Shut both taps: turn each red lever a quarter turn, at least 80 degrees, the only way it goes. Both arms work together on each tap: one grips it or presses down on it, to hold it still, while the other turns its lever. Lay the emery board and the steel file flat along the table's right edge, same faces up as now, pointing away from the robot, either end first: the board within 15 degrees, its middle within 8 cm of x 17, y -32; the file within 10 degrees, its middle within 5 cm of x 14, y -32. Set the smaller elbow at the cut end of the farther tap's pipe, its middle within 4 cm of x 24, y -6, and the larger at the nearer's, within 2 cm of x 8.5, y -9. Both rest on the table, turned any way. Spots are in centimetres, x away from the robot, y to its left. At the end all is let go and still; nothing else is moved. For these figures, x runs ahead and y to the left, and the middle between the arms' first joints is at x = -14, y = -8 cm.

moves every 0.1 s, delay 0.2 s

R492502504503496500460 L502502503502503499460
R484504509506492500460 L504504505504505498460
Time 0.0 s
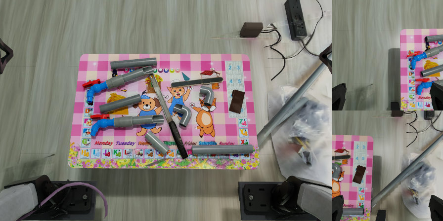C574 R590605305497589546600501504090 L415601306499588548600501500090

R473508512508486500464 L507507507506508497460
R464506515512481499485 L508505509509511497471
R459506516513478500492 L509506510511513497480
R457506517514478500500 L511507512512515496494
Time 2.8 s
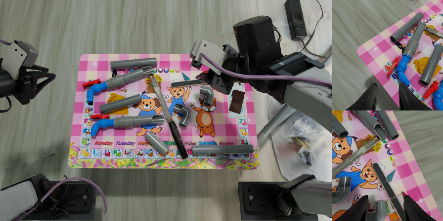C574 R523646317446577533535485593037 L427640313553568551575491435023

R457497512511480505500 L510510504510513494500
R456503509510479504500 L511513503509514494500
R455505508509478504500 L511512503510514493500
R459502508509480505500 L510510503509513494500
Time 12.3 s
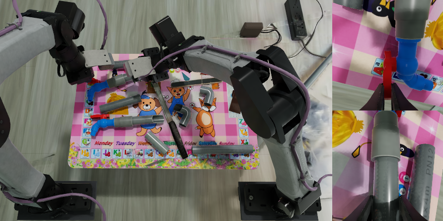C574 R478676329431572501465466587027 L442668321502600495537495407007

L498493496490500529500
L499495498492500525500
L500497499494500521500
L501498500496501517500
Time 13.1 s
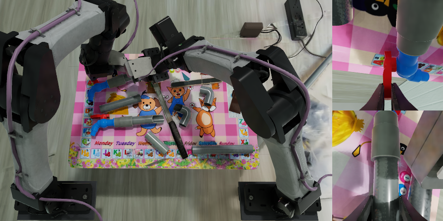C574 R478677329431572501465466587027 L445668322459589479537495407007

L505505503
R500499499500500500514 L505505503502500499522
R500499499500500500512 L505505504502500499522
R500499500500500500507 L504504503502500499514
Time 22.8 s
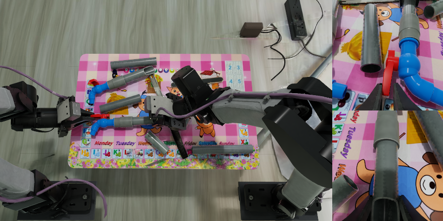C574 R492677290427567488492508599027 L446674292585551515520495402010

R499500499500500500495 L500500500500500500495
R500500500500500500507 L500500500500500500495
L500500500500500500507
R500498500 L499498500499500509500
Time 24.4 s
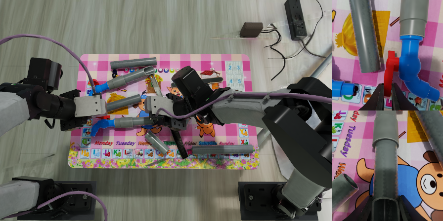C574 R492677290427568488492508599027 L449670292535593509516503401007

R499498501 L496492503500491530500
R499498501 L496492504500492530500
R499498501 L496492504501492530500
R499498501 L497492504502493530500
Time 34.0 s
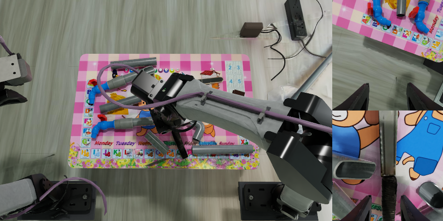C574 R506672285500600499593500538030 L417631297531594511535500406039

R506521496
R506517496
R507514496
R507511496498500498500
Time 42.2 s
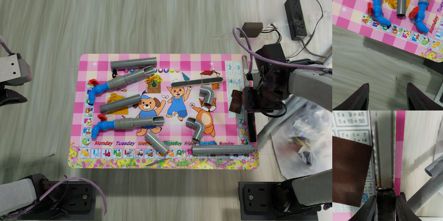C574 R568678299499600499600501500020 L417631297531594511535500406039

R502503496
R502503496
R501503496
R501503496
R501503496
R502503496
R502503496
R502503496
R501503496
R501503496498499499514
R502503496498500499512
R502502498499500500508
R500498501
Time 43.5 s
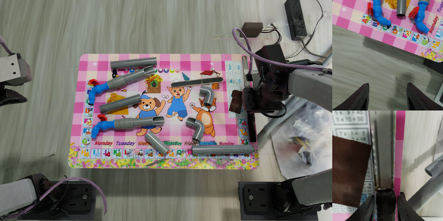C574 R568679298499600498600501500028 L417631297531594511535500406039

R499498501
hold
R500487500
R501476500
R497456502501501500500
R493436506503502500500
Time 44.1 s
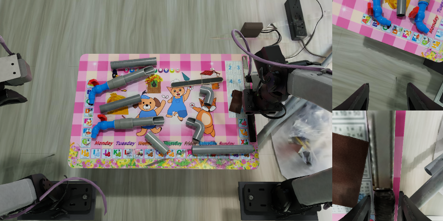C574 R568679297500600496600500501032 L417631297531594511535500406039

R479437515508507500500
R467451513510513499500
R466470506508515499500
R464481506508518500517
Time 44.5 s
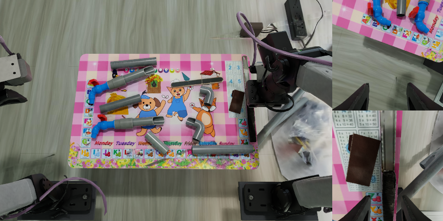C574 R565666300500600500600500500032 L417631297531594511535500406039

R463484513511520500517
R456485518513521501510
R464487518512518501500
R464490520513519502500
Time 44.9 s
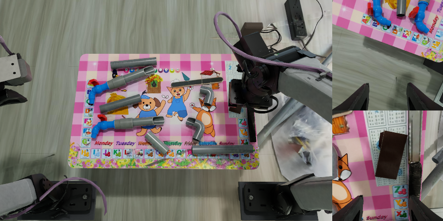C574 R555663299503600503600497491048 L417631297531594511535500406039

R465490522514519502500
R462490523515518503500
R466489522514516504500
R477494517511512503500
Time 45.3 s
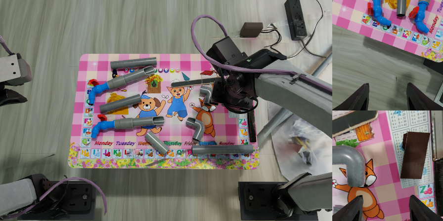C574 R543664301507599511597496477048 L417631297531594511535500406039

R485498514508508502500
R489500511505505502500
R490501509504503502500
R491500507503502502500
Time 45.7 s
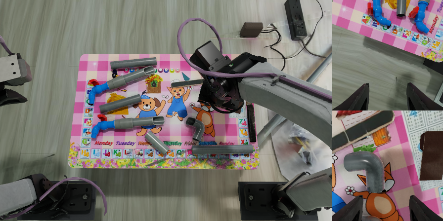C574 R538666303508598515595497470048 L417631297531594511535500406039

R491500506503501502500
R491501504503501502500
R491501503502501501500
R492501502
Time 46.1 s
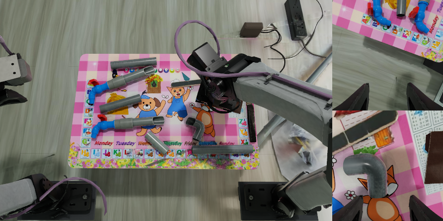C574 R537669304508599515595497469048 L417631297531594511535500406039

R494498503
R494495505503502502500
R495494505503502502500
R495494505503502502500
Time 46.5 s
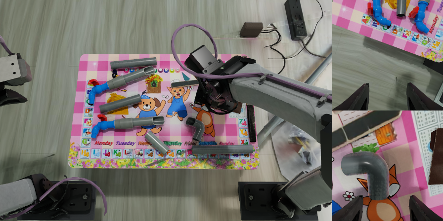C574 R536671303509599514595496470048 L417631297531594511535500406039

R495494504503502502500
R495494504503501502500
R496494504503501502500
R497494504
R498495503
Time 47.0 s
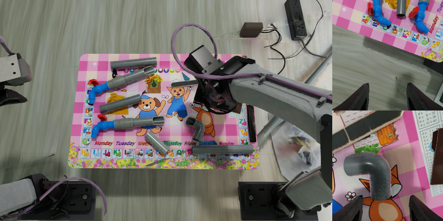C574 R535671303508599515595497469048 L417631297531594511535500406039

R498495503
R498495502
R499495502
R499496502
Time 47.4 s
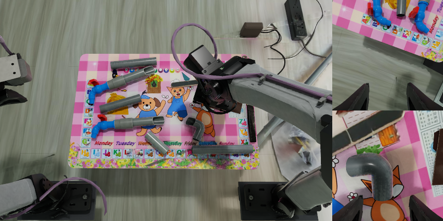C574 R535671304508598516595498468048 L417631297531594511535500406039

R499498501
hold
hold
hold
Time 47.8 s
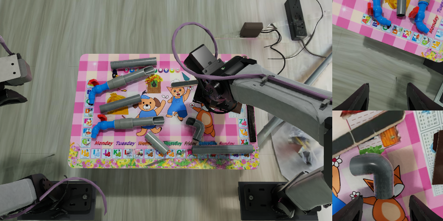C574 R535669304507598517595499468048 L417631297531594511535500406039

R497506504
R494512508502500501500
R494520507
R497530504
R501532498498500498500
R506531493496500497500
R506523492496500497500
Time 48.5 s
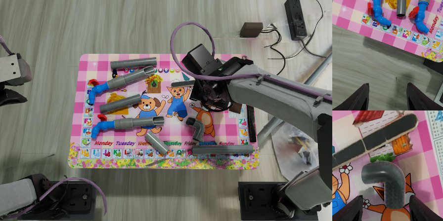C574 R532672307504598521595502468048 L417631297531594511535500406039

R506517492496500497500
R506515492496500497495
R506515492496500497495
R506515492495500497494
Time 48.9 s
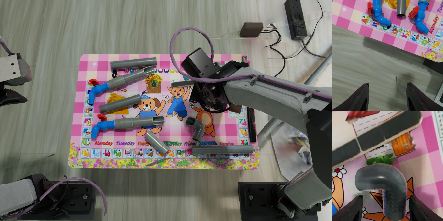C574 R532675307505598521595502468048 L417631297531594511535500406039

R506515492495500497494
R506515492495500497494
R506512493496500498494
R504507494498500499494
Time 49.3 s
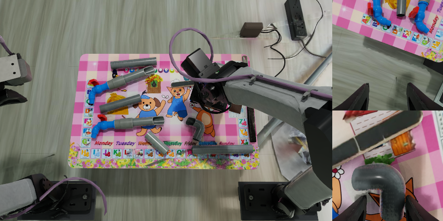C574 R533676306506598519595501468039 L417631297531594511535500406039

R502503497499500500494
R500501500500500500494
R499500501500500500494
R500500500500500500494
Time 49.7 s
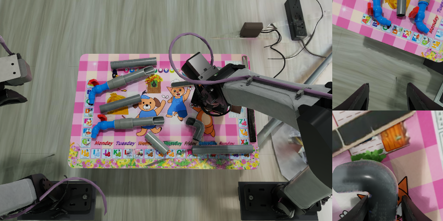C574 R534679305508598517595498468031 L417631297531594511535500406039

R500500500500500500494
R500499500500500500494
R500499500500500500495
R500499500500500500495
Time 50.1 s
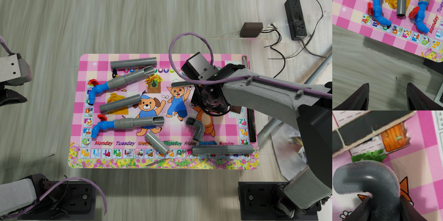C574 R534679305508598517595498468026 L417631297531594511535500406039

R499488501500500500507
R499477501
R499461501
R499447502
R499454502
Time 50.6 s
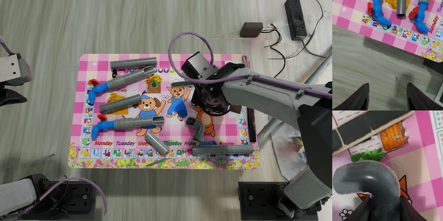C574 R534678304509598516595497469026 L417631297531594511535500406039

R500468500
R503486496
R503492496
R501492498
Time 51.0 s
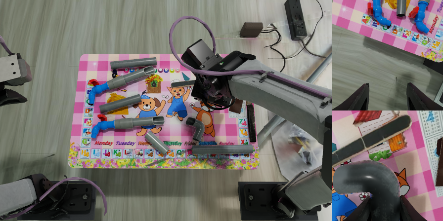C574 R533667306507598518595499468026 L417631297531594511535500406039

R500492500
R499492501
R498492502
R498492503
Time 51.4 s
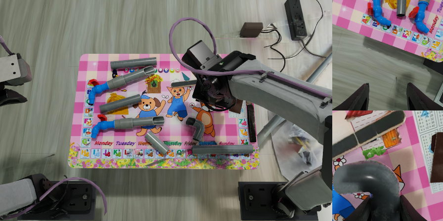C574 R534667304509598516595497469026 L417631297531594511535500406039

R498495502
R499498501
hold
hold
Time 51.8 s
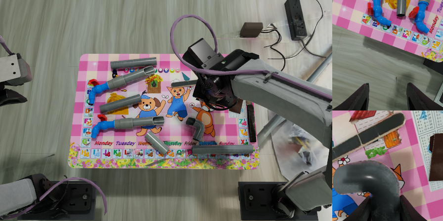C574 R534665305508598517595498468026 L417631297531594511535500406039

hold
R496502501498497500500
R492502501497494499500
R480499510497489500500
R471498515497484500500
R474503512496486499500
R473505511496483498500
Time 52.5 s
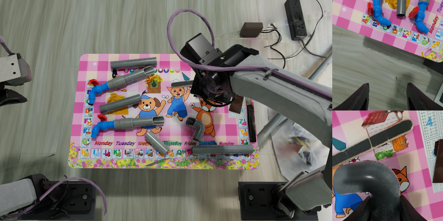C574 R530662308505598519596500473026 L417631297531594511535500406039

R471507512495481497500
R472508512495482498500
R469512514496480498500
R469516513495478497500
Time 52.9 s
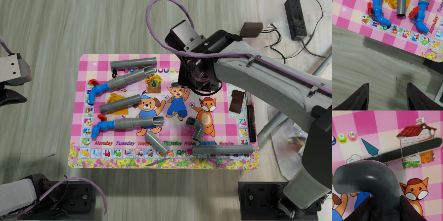C574 R521660314502598520599501487026 L417631297531594511535500406039

R472517512495480497500
R470522513496480498500
R471524513497480499500
R474523512498483500500
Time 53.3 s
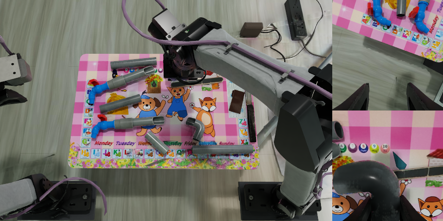C574 R511660321499598519600500505026 L417631297531594511535500406039

R482531507498488500500
R489535503498493500500
R491536502499496500500
R492538501
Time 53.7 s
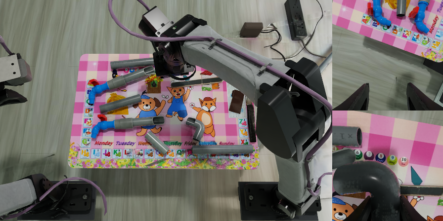C574 R505664325496598519598500518026 L417631297531594511535500406039

R494536499
R497534497497498499500
R499531496497498499500
R500530494497498498500
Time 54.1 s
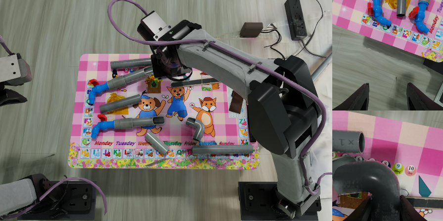C574 R503669326495598520598501519026 L417631297531594511535500406039

R500530494497498498500
R501531494496498498500
R501529494496499498500
R502525494497499498500
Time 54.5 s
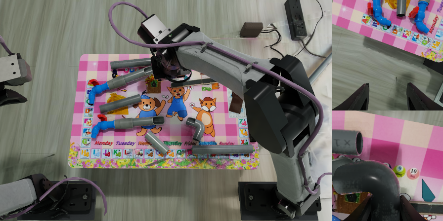C574 R503672326495598520598501519026 L417631297531594511535500406039

R502522495498499498500
R502521495498499498500
R502519496498499498500
R502518496498499498500
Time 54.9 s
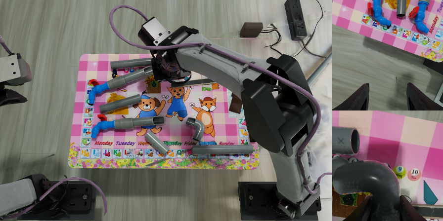C574 R503674326496598519598501519026 L417631297531594511535500406039

R502518496498499498500
R502517496498499498500
R501513496498499498500
R500506498
